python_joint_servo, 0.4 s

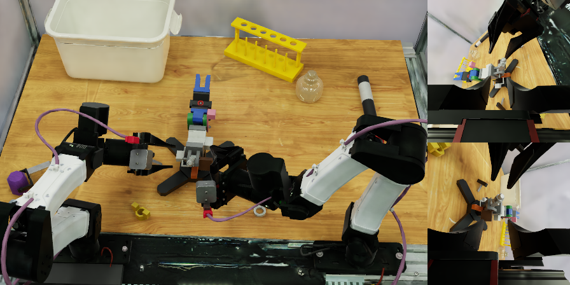R joints 76 82 18 51 19 -70, 170 24 135, 54 82 -21, 35 1 94, 56. L joints -11 40 19 -18 68 74, 164 125 158, 12 -97 -23, -80 4 -60, 39. Camera -668 0 1199, 64 2 -77, 3 -100 0
right.servo_j([1.327, 1.436, 0.315, 0.897, 0.323, -1.213])
right.gripper.move(0.056)
left.servo_j([-0.197, 0.690, 0.335, -0.314, 1.181, 1.295])
left.gripper.move(0.039)

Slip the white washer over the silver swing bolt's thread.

right.servo_j([1.325, 1.331, 0.613, 0.052, 0.346, -0.980])
left.servo_j([-0.204, 0.689, 0.363, -0.355, 1.219, 1.310])
left.gripper.move(0.040)
